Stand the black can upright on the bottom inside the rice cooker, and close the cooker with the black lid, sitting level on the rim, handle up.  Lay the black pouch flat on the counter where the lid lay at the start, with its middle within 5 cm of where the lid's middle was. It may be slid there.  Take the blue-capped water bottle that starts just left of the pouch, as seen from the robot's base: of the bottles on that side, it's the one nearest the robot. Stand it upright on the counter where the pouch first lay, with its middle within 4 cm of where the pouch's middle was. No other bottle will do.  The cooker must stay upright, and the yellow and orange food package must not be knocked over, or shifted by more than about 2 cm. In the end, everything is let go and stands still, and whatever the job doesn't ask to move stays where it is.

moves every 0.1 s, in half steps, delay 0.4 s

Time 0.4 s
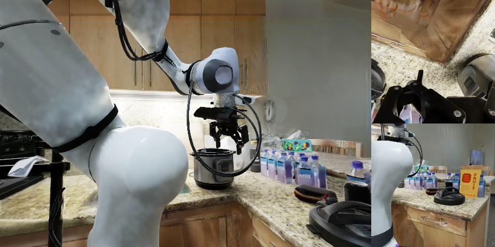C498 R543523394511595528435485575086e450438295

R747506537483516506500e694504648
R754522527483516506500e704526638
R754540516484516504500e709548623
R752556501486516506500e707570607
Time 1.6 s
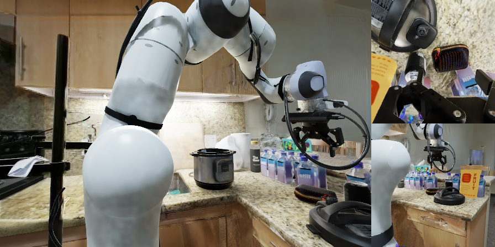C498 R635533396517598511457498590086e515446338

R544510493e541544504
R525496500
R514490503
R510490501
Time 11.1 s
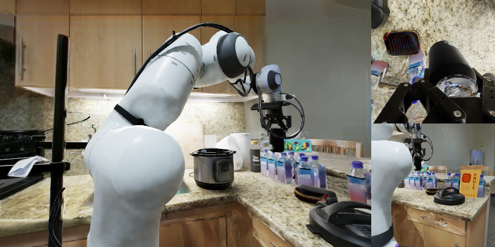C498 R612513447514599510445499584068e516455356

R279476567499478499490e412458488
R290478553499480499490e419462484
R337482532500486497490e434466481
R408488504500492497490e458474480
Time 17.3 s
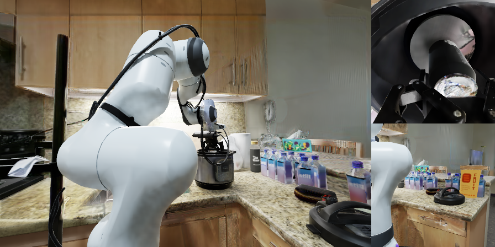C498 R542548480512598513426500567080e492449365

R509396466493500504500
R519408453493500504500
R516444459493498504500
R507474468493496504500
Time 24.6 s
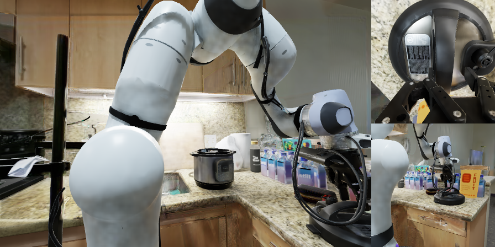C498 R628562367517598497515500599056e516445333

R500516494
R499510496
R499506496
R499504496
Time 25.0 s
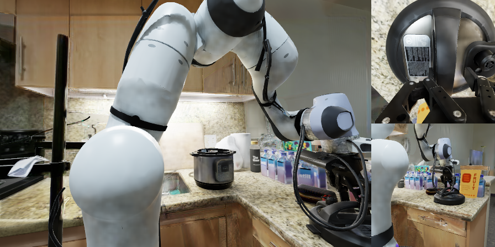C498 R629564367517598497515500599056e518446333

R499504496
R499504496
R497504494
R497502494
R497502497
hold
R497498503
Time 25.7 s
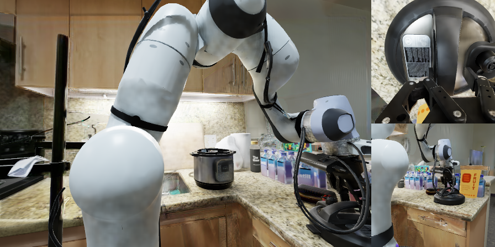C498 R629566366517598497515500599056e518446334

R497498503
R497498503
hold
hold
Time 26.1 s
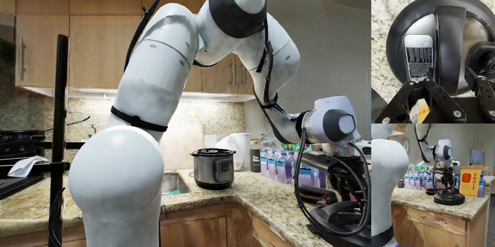C498 R629566366517598497515500599056e518446333

hold
hold
R499498499500500500460
R499500499500500500460
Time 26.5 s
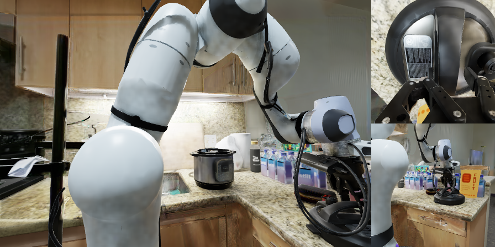C498 R629566366517598497514500599056e518446333

R499498499500500500460
R497498500500500500460
R497496500500500500467
R499496501500500500470
R499452501500500500470
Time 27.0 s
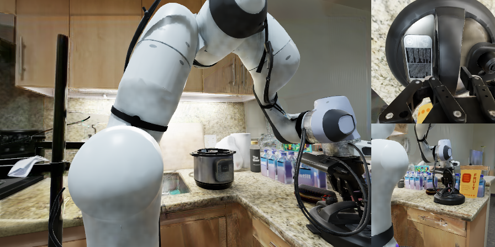C498 R629566366517598497514500599038e518446333

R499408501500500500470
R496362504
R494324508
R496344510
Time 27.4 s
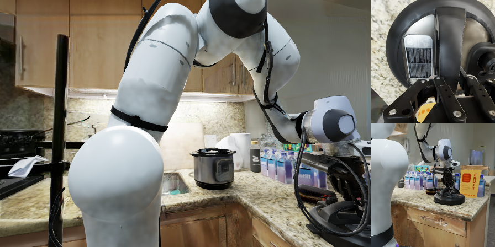C498 R629566366517598497514500599030e518446333

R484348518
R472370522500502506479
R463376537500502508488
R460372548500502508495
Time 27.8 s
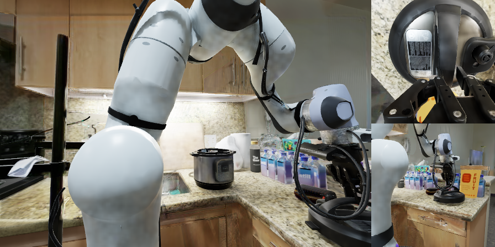C498 R629553366519598497514500599025e513443332

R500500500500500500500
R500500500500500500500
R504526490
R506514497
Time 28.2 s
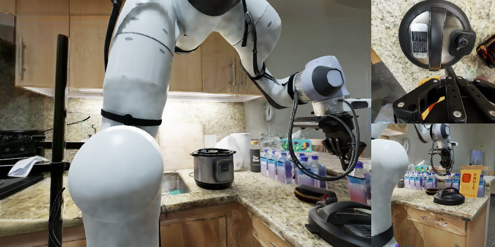C498 R626532369520598497513500599000e505438329

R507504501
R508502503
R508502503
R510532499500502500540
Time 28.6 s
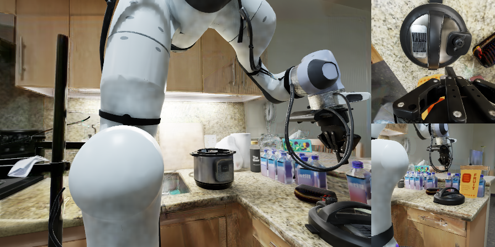C498 R624530370520598497512500599000e503437329

R510562496500504503540
R509572494500504503540
R506588492500504503540
R504592490501506504534
R501580490500506503525
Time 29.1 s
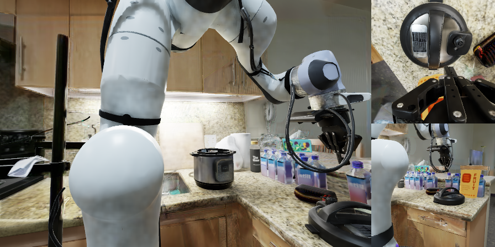C498 R625532369520598497512500599013e504438329

R503582492501506501516
R503578494501506501506
R503574494501506501500
R501554496501506501500
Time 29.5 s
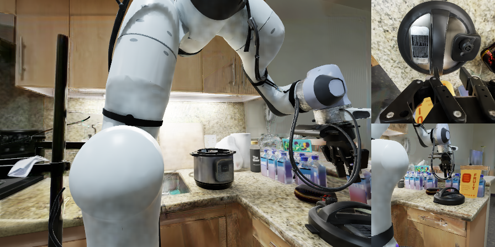C498 R626543368518598497513501599045e508440331

R503546497501506501500
R503538500503506500500
R503534500503506500500
R503532500503506500500
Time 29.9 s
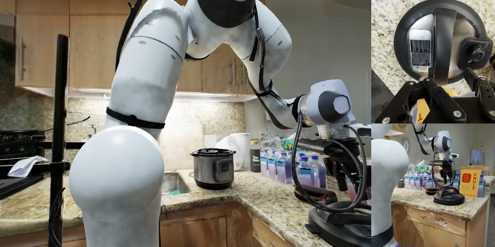C498 R627555366517598497513501599056e513442332

R503528500503506500500
R501526499503506500500
R500522500501506501500
R500522500501506501500
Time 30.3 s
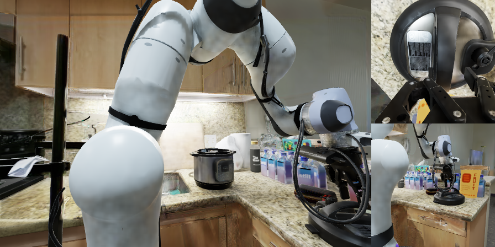C498 R628561366517599497514501599056e516444333

R501522501503506500500
R501516501501506499500
R501510501501506499500
R500506500501506501500
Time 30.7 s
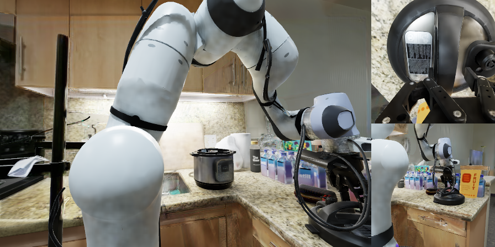C498 R629564366517599497514501599056e518446333

R499502499501506501500
R499502499501506501500
R499502499501506501500
R499502501501506501500
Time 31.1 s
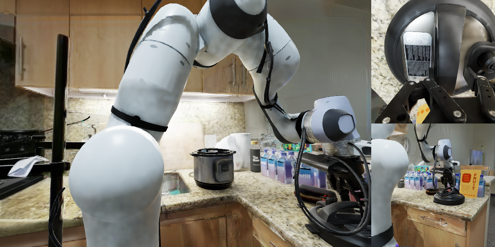C498 R629566366517598497513501599056e519446334

hold
hold
hold
hold
hold
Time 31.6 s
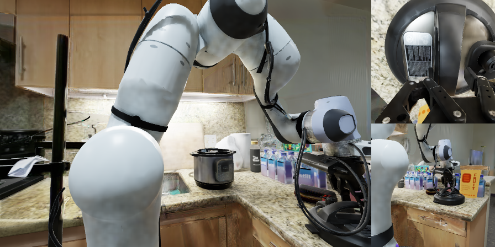C498 R629566366517599497515501599056e519446334

R499498501500500500460
R499498501500500500460
R500498500500500500460
R500498500500500500460
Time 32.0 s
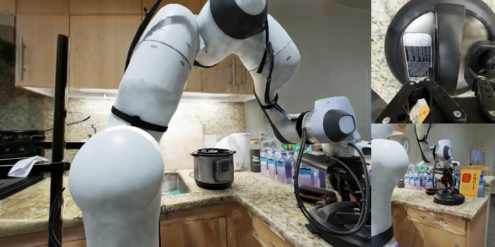C498 R629567366517599497516500599056e519446334

R500498500500500500468
R499498501500500500470
R499498501500500500470
R499498501500500500470
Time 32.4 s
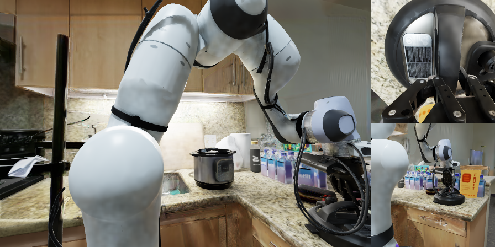C498 R629567366517599497516500599031e519446334

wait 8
R499454501
R499410501
R496364504
R497326506
R500348503
R490346510
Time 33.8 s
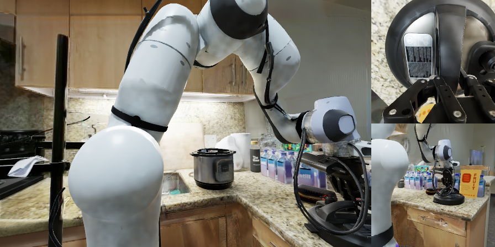C498 R628566366516599497516501599030e518446333

R482352518
R473346532
R467336544
R462330552
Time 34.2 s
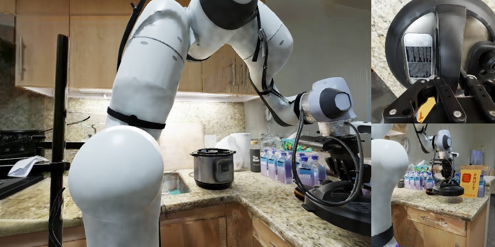C498 R628550368515599496517501599030e513442332

R460330554
R473372535
R489414517
R500452500
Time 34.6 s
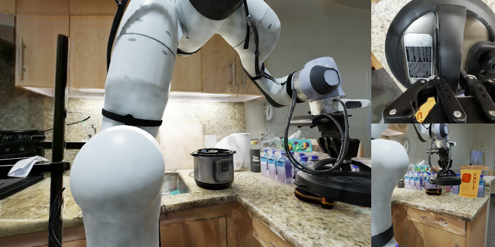C498 R624532372515599496516502599030e506439331

R509472492
R510476493
R513476493
R511476494
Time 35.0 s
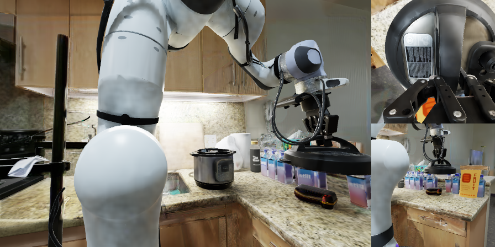C498 R618516379516599496516501599030e500436330

R509478497
R503484500
R499492501
R496498501
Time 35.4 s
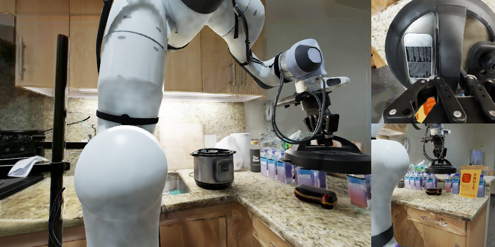C498 R619515378516599496516501599030e500436330

R496502501
R496502501
R496502501
hold
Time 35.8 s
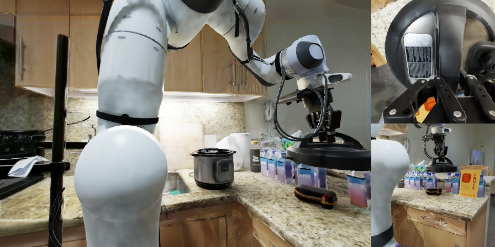C498 R620513378517599497517500599030e500436330

hold
hold
hold
hold
R494500514e500500503
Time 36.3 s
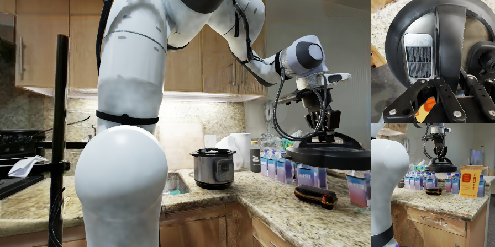C498 R620513378517599497517500599030e500436330

R483498559500494500490e503504514
R461494626500490500490e507510533
R432490702500486500490e512516555
R400488768501486501490e517526579
R427492710500492500490e522526568
R405496729499492501490e524534584
R378500741497492500490e518542598
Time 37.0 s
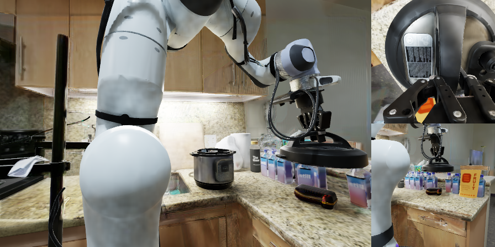C498 R616513387517599498512500599030e499436332

R413502682e519538582
R373502710497494497490e505542596
R342502713496492496490e492548603
R308500718494490494490e480552610
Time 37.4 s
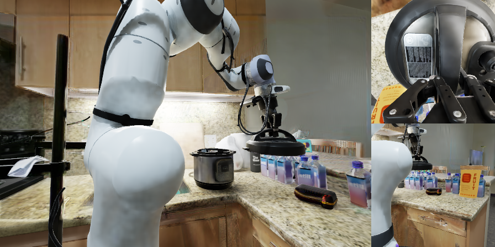C498 R597510423516599501502499600030e497438340

R359502662496496493490e485544588
R365504639496498493490e480544582
R398506607496500493490e483542571
R432504579496502493490e488536559
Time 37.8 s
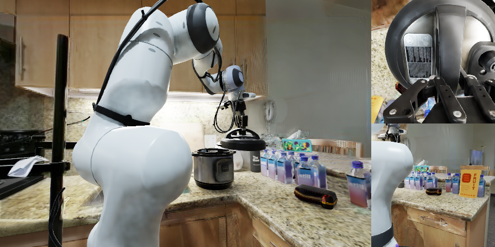C498 R571510453514599502494498600030e496441351

R470506555497504491490e497530545
R504506533497506491490
R525506517499508493490
R531506511499508493490
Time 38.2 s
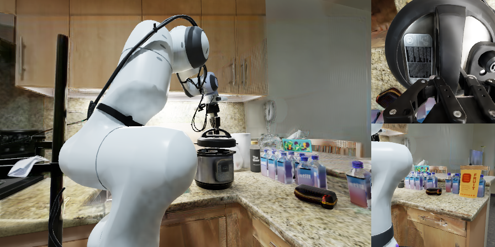C498 R544509474514599503488499599030e491445360

R528506511499508493490
R523508514497506494490
R517508514499506496490
R510508513
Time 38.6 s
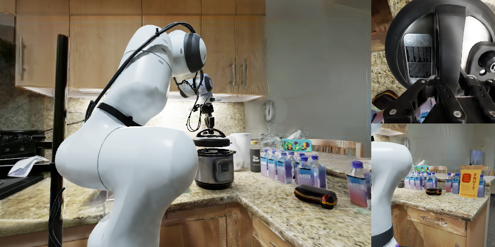C498 R539509478514599503487499599030e489447363

R506504509
hold
R496496499
R496494496
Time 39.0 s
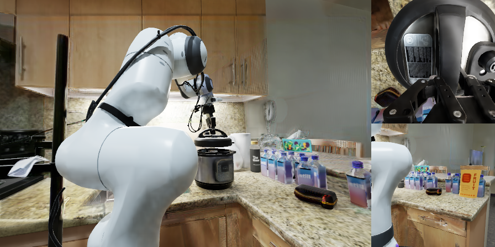C498 R542510479517599501490500599030e490448364

R496496496
R497498494
R497500494
R497500494
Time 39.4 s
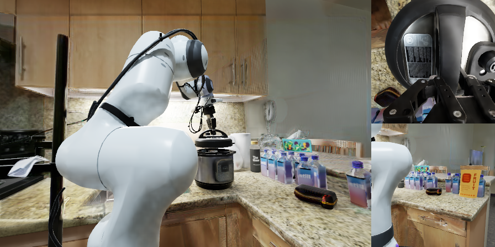C498 R543510480517598501491500600030e491449366

R497500494
R497500494
R497500494
R497516494
R497528494
R499538496
R500540497
R503534503
R503526506
R503520506
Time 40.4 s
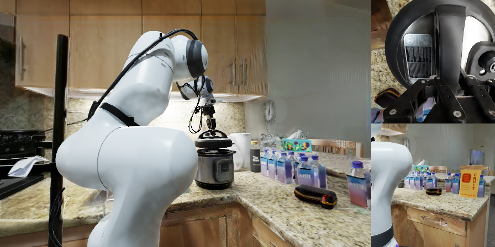C498 R542512479517599500491502600030e491449366

R503520506
R503514506
R503516506
R503518506
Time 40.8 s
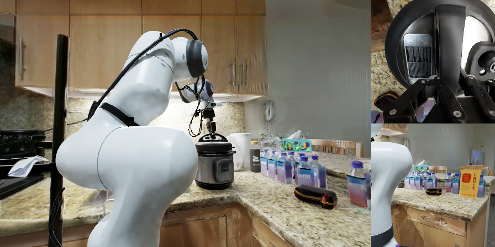C498 R542517479516599499491503600030e491449366

R503514506
R503510506
R503506503
R503506503
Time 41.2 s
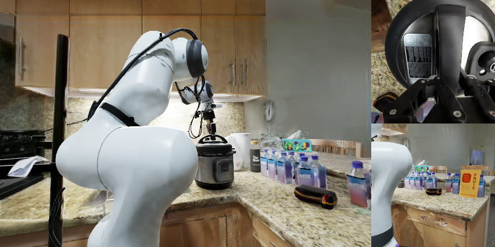C498 R542519479516599499491503600030e491449366

R503506503
R503506503
R501506501
R500504500
hold
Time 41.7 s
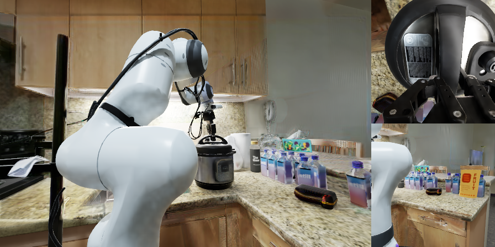C498 R542519479516599500491502600030e491449366

hold
hold
hold
hold
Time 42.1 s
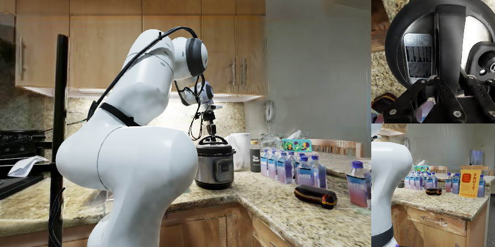C498 R543520479517599501491500600030e491449365

R501500501500500500516
R501500501500500500516
R501498501500500500516
R500502500499500501509
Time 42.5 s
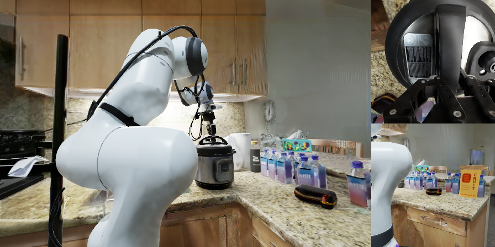C498 R542520479517599501491500600030e490448364

R499472499
R501438499
R511406489494500503500
R523388480494498503500
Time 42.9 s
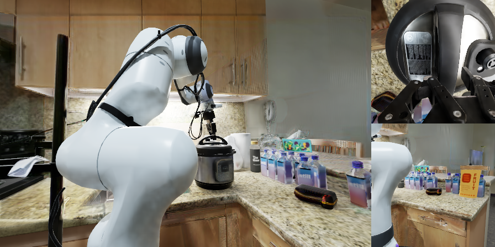C498 R543517480518598503491499600046e490448364

R520424483493498504500
R516468490493496504500
R507508499491496506500
R501528504491494506500
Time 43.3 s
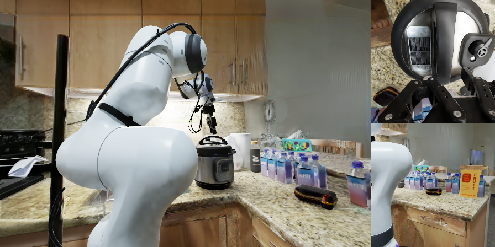C498 R543506479519598504492497600046e490447363

R500530506491494506500
R500530506491494506500
R500526508493496504500
R501516510496496504500
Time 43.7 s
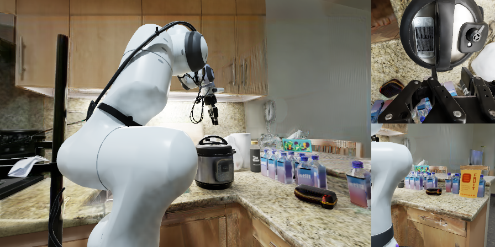C498 R546496477520598505493496600046e490446362

R500506508
R497496506
R496492501
R496492499
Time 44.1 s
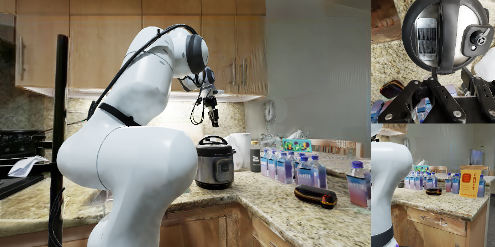C498 R546500477518598502491500600046e491448363

R497496497
hold
R499502496
R497502497
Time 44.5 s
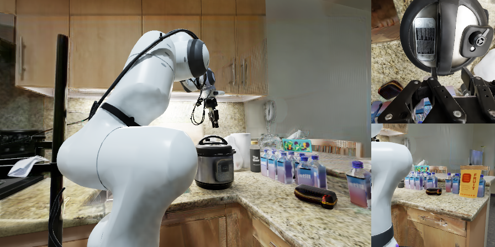C498 R546500478517598501490500599046e492449365

R497502497
R497502497
R499502496
R499502496
R499502496
R506506494e501498496
R528514492500496500500e509498494
R559528486501492501500e517498492
R599544478504486501500e530500487
R637560471507480501500e543500480
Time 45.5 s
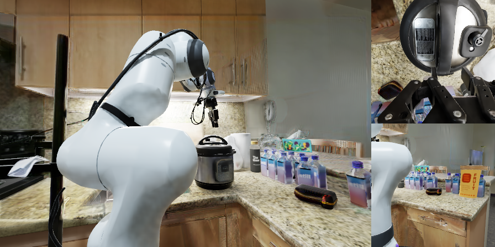C498 R546500478517599501490500599046e492449365

R666576460508476500500e552502476
R684586444510472499500e560504472
R696594428510470496500e561504468
R698598411511468494500e564504462
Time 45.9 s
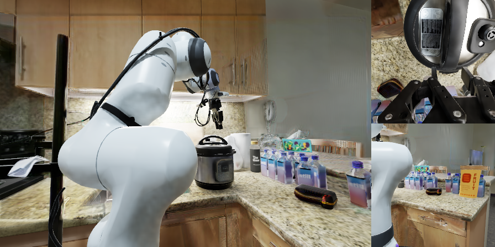C498 R554503474516599501486501599046e494449364

R696598394511468492500e562502458
R689596378510468490500e558502454
R676592368510470487500e555502451
R659586362509472486500e550502451
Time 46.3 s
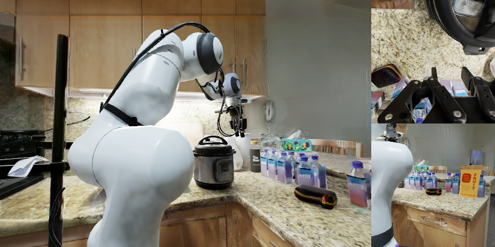C498 R582516464516599505473499596046e503450361

R639578365507474484500e544502451
R617566373506476486500e537500455
R593554392506480486500e531500461
R567540420506484489500e523500469
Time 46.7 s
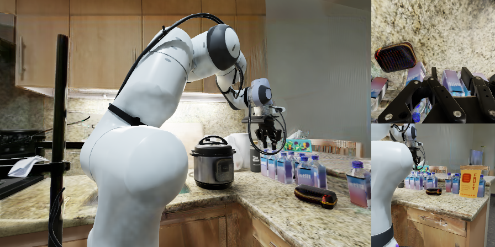C498 R613530442519598510460498592046e512451354

R543526452504488490500e514500477
R520512486504490493500e509500489
R508504509506492494500
R503500520506494494500
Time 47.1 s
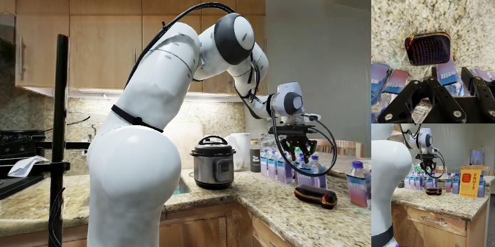C498 R631541420523596513451500587046e518451348

R504498518504496496500
R504498516504498496500
R504498513504498496500
R504500510
